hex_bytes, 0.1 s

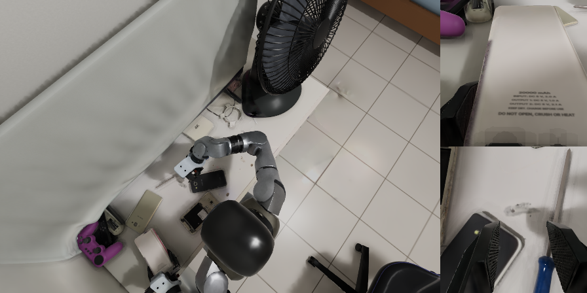R -128 829 124, -46 75 -48, -73 0 69, 38. L -212 841 -158, -54 40 74, 80 -3 60, 74. Camera 884, 0 96 28, 100 0 0

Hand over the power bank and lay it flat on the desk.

7CC82A7E57C282082D8A97D27F580B8128118043E3
